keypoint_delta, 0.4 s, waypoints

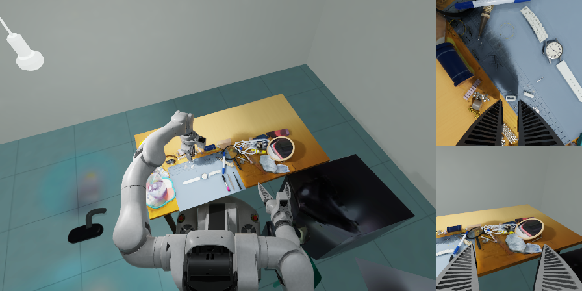R 237 1094 536, 0 39 92, 100 1 0, 119. L -175 1251 790, 0 100 -1, -27 -1 -96, 27. Camera 1287, -1 82 57, 100 2 0

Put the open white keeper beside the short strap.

L501521498498500496501500505
